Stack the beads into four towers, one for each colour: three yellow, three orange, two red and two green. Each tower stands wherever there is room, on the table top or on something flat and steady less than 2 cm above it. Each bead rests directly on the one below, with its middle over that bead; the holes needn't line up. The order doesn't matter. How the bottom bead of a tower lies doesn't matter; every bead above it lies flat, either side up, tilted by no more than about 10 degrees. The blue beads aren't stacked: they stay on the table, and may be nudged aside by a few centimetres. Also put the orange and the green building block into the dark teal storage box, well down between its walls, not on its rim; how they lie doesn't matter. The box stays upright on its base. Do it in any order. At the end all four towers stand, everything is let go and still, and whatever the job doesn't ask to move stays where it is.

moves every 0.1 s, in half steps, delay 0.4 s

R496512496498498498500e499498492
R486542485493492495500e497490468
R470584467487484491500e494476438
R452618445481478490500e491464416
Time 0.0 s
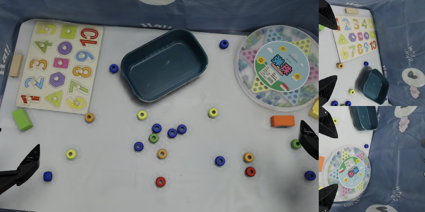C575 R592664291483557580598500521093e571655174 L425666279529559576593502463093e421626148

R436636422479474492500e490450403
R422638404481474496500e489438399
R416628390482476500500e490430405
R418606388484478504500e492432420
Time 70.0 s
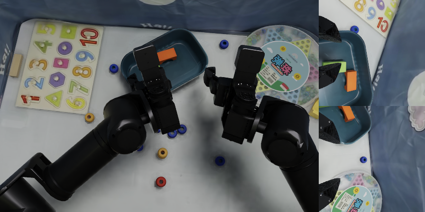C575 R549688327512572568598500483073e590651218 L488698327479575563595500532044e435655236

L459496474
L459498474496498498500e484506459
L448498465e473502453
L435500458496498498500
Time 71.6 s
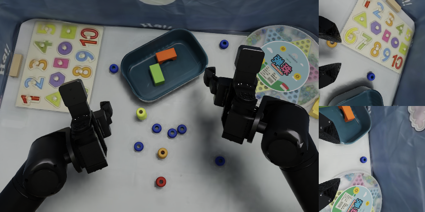C575 R549688327512572568598500483073e590651218 L454702303482581555595500532044e409652207

L490520497
L492516497e512504485
L494514497498500500500e515506486
L498512496
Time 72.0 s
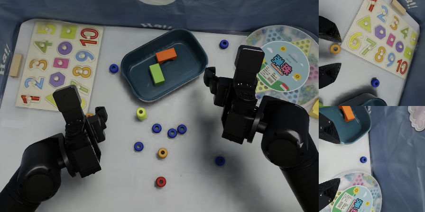C575 R549688327512572568598500483073e590651218 L451705300482582554595500532044e408652202

L496510498
L496510498
L496510498
L498508498498498498500
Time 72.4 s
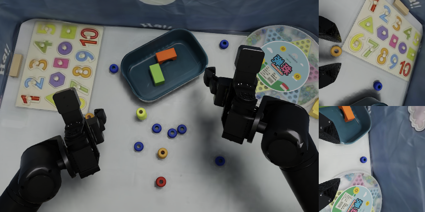C575 R549688327512572568598500483073e590651218 L449708300482582554595500532044e409652200

L498504498e512506495
Le512506495
hold
hold
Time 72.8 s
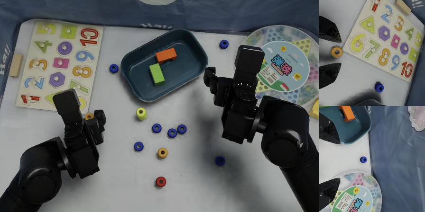C575 R549688327512572568598500483073e590651218 L449710299482583553595500532044e409652200

hold
L502516502
L502534500
L502540496
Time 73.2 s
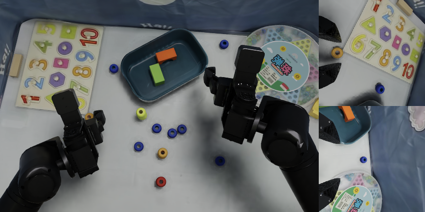C575 R549688327512572568598500483073e590651218 L449711299482583553595500532044e410653199

L501534494
L502522496500500500493
L502514498500500500493e513506493
L502508498500500500476e513506493
L500504498500498500479
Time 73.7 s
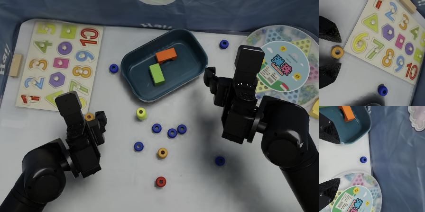C575 R549688327512572568598500483073e590651218 L449716299482583553595500532044e411653198

L498502498500500500485
L500502498498500500491
L498502498498500500491
L498502500500500500491
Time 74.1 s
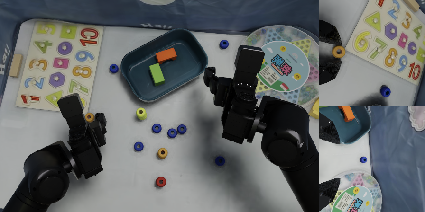C575 R549688327512572568598500483073e590651218 L449718299482583553595500532030e413654197

L498488500
L498476498
L502460500500510500490
L506452499500518500490
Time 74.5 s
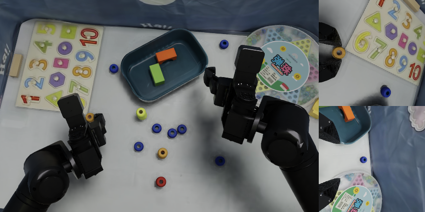C575 R549688327512572568598500483073e590651218 L449718299482583553595500532027e413654197

L516444494502526502490
L529442485502532502490e470484505
L542450476502536502490e474484503
L549460473502538500490
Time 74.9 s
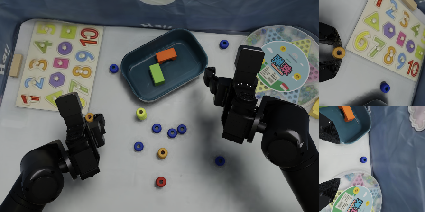C575 R549688327512572568598500483073e590651218 L450713298485584553596499528027e411653197

L555472466500540500490
L559480464500540502490
L563486465502540500490
L563490463502540500490
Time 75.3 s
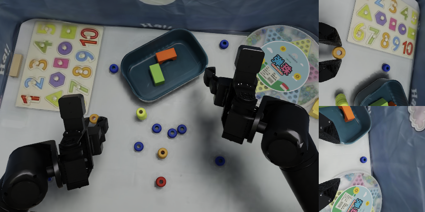C575 R549688327512572568598500483073e590651218 L457703294498583556600500505027e405649199

L560494462500540502490
L563496463500540500490e500502522
L563498465502538500490e502504522
L565498463502538500490
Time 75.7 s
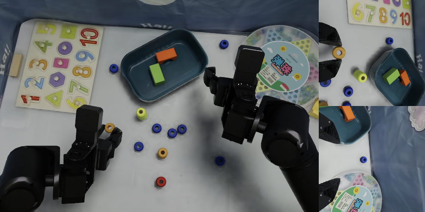C575 R549688327512572568598500483073e590651218 L469700287513583554597499477027e400646202

L564500461500540500490
L553500468500534500490
L536498480502524500490
L528500483502520500490
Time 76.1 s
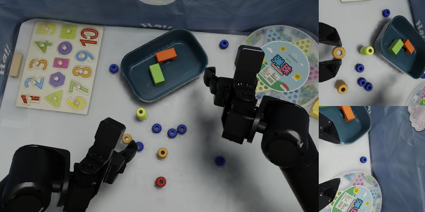C575 R549688327512572568598500483073e590651218 L482700279528583548587500451027e399646206

L526502483500520502490
L524502483500520502490
L523502490500516500490e495492527
L515504490500512500490
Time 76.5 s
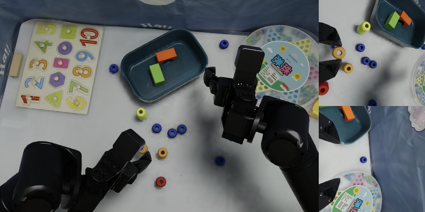C575 R549688327512572568598500483073e590651218 L492701273538583542575499433027e399646212

L510506495502508500490
L508506495502506500490
L509506493500506500490
L508504495500506500490
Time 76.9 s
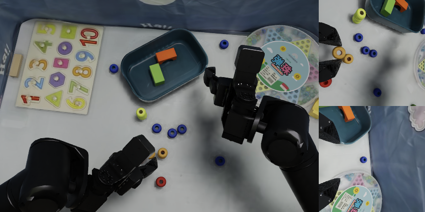C575 R549688327512572568598500483073e590651218 L496701270542583536566500425027e400646217

L508504497500506500490e496492517
L506504497e494492517
hold
hold
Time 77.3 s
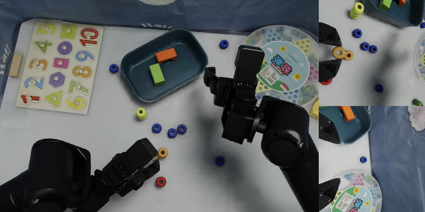C575 R549688327512572568598500483073e590651218 L498703269544583535563500422027e399645218

hold
hold
L511506509
L519510512
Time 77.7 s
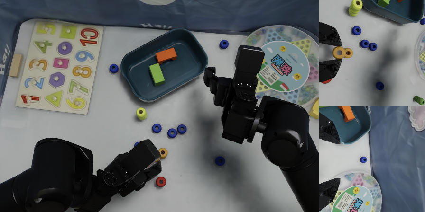C575 R549688327512572568598500483073e590651218 L499703268545583534561500420027e399644221

L523510512
L519510510
L515508509
L513506505
L512504503
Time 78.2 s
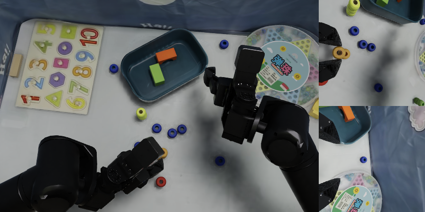C575 R549688327512572568598500483073e590651218 L501705270544583534561500421027e401646222

L508502501e501498512
L506504499e497496512
L500510502
L500512500
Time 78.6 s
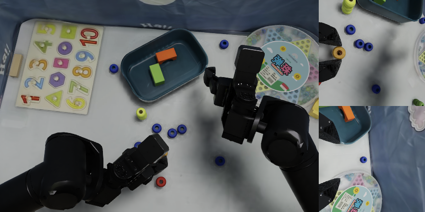C575 R549688327512572568598500483073e590651218 L503706272544583534561500421027e403647223

L500508500
L502502500500502500525
L500502500500502500525
L498502500500502500520
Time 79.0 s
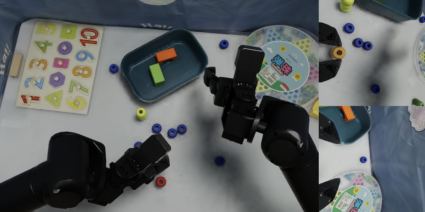C575 R549688327512572568598500483073e590651218 L504708272545583534561500421027e403647225

L500502500500500500508
hold
hold
hold
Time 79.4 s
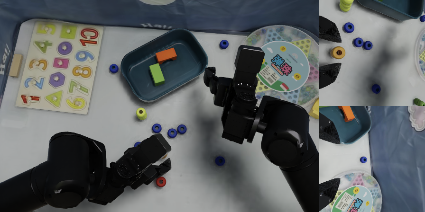C575 R549688327512572568598500483073e590651218 L505708272545583533560500420047e403647225

hold
L502474498
L500450498
L501414512
L502392520
L508396555506498497519
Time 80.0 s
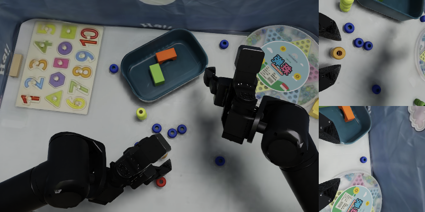C575 R549688327512572568598500483073e590651218 L504708272545583533560500420051e404647226

L508414582506498499519e510462599
L501460570504498502515e490456581
L495498547504500504506
L496514519
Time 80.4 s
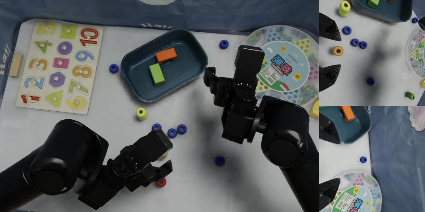C575 R549688327512572568598500483073e590651218 L505692272545584532560499420053e407648230

L498510516e486482516
L499506514e484478518
L493506513
L497506510
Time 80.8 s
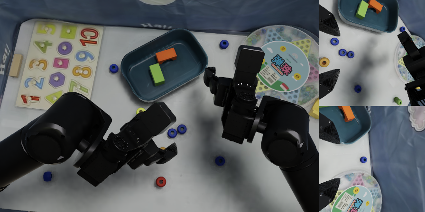C575 R549689327512572568598500483073e590651218 L506685283545583534560500420070e408643242

L497506510
L499506510e489484511
L499504508e487482513
L495504507
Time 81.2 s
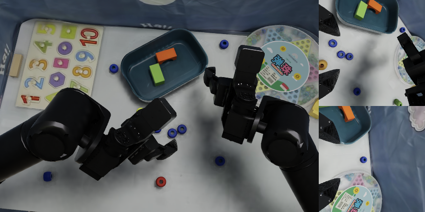C575 R549689327512572568598500483073e590651218 L506686285545583534560500420070e407640244

L496502502
L496500502
L496500502
L496500502
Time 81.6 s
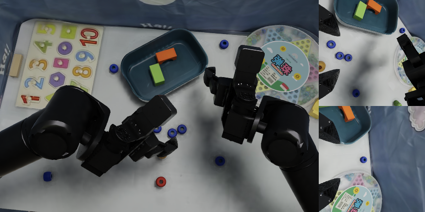C575 R549689327512572568598500483073e590651218 L506687287545583534560500420070e406639246

hold
hold
hold
hold
hold
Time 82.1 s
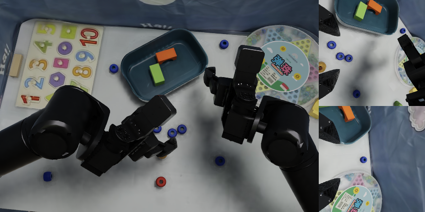C575 R549689327512572568598500483073e590651218 L506687287545583534560500420070e406638246

hold
hold
hold
hold
